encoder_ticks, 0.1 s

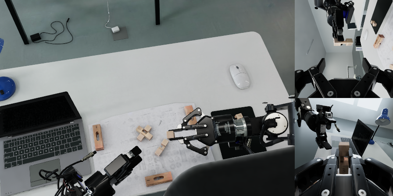R joints 76 -34 -43 84 63 58 -9, 313 -40 240, 10 98 -19, 97 -5 22, 19. L joints -4 31 -32 -92 65 -11 -35, 282 59 226, 53 -85 0, 1 0 -100, 87. Camera 85 72 964, 44 -7 -90, -16 -99 0
2908,1661,1559,3003,2761,2703,1951,19,2002,2404,1687,998,2785,1927,1648,87

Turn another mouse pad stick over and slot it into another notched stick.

2768,1719,1657,3012,2803,2713,1997,4,2018,2397,1672,999,2794,1918,1652,88
